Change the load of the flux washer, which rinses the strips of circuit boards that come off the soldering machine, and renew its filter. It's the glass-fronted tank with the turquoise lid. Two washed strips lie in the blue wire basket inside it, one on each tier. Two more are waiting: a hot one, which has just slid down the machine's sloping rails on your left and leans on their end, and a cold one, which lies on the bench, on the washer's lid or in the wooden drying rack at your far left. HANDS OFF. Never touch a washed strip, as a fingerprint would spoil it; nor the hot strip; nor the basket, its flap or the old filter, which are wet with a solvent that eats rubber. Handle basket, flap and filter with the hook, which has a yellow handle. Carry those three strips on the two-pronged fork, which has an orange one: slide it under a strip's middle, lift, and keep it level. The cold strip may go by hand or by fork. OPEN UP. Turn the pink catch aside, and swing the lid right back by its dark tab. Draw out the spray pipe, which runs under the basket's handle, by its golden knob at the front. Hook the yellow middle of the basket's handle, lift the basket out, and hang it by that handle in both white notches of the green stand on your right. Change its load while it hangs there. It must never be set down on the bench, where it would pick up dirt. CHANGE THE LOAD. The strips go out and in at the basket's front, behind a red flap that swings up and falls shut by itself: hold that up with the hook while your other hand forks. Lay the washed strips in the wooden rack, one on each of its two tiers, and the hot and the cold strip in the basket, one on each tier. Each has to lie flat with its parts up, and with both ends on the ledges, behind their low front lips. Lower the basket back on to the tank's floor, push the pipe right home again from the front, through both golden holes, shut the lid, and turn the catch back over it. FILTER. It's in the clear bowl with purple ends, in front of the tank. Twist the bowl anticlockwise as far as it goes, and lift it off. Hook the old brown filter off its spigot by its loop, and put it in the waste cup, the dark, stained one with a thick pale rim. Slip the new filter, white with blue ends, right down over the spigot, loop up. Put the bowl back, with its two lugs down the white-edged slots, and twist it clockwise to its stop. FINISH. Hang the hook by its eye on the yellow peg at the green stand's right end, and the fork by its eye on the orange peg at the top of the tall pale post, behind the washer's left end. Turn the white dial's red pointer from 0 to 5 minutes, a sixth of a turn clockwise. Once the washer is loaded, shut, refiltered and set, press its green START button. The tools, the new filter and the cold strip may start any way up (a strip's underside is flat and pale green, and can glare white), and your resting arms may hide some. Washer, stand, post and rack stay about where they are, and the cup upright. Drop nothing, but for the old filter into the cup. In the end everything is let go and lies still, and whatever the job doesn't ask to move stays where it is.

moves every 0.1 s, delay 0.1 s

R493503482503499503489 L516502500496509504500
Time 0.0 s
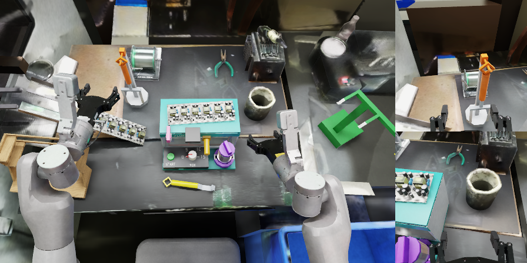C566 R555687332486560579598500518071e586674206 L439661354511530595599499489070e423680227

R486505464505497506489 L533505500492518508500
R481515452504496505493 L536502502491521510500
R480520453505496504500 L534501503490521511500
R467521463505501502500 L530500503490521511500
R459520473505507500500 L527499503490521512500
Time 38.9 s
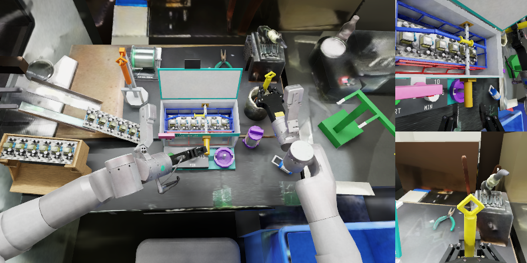C566 R559683373479514597598500521016e591671232 L507685317562563546571429502035e397652250

R504501488
R503494492 Le503507496
R502486496 Le503508496
R502479499
R502476499
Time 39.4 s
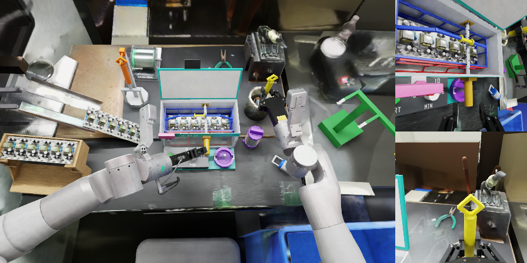C566 R560679370479514597598500521016e592671229 L507685317562564545571429502035e397653249

R502471500
R502466500
R501477500
R501490500
hold
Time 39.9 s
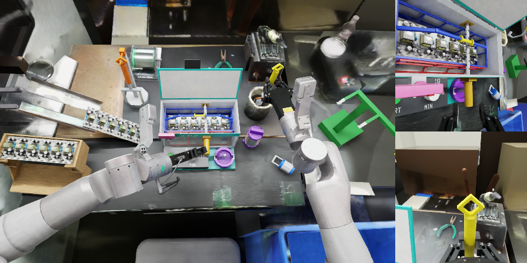C566 R560668369479514597598500521016e594669229 L507685317562564546571429502035e398653249

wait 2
L505506504
L511511508
L513512508500501500500
L511510507
L509508507
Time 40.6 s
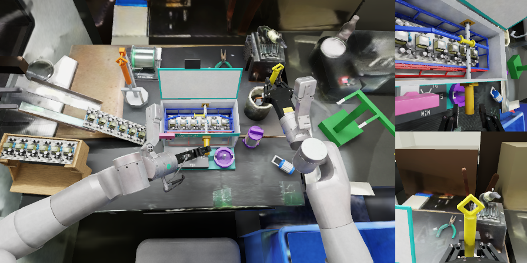C566 R560668369479514597598500521016e594669229 L510689320562564545571429502035e401655251

L508507506
L505504504500500500476
L502501502500500500476
L500499501500500500483
L499500501500500500495
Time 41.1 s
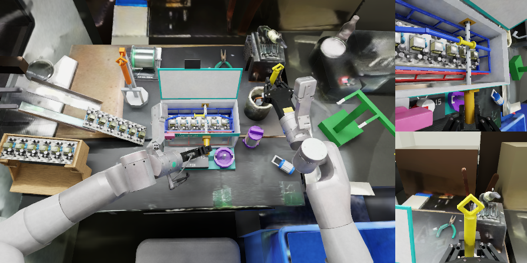C566 R560668369479514597598500521016e594669229 L513692321563564545571429502016e403657252

L499500501500500500495
L500500501500500500495
L500500495500500500505
L500500490
L500501485
L500501483e497507490
L500501473e495509485
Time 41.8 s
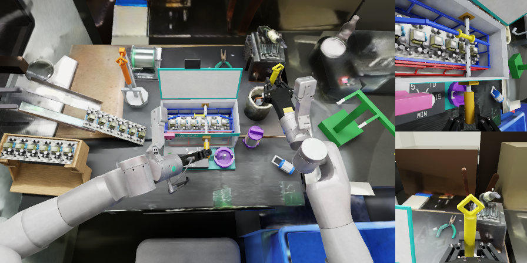C566 R560668369479514597598500521016e594669229 L513691318562564545571429501016e402657251

L500501465
L500501461499500500490
L500501460
L500501463
L501502468
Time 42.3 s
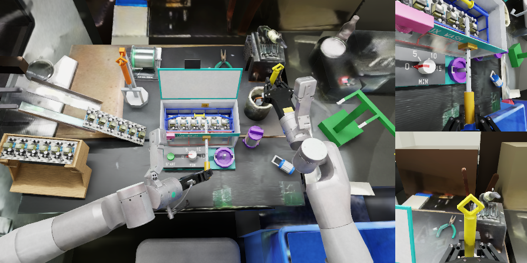C566 R560668369479514597598500521016e594669229 L513691302562564546571430502016e399660244

L500502474
L500501484
L500501487e499505491
L500501488e499506490
L501501486
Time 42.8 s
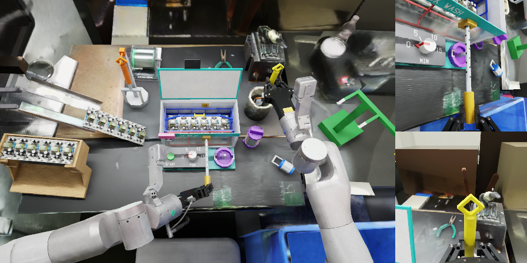C566 R560668369479514597598500521016e594669229 L513691292562564546571430501015e398661239

L501501489
L500501490
L500501491
L500501491
L500501491
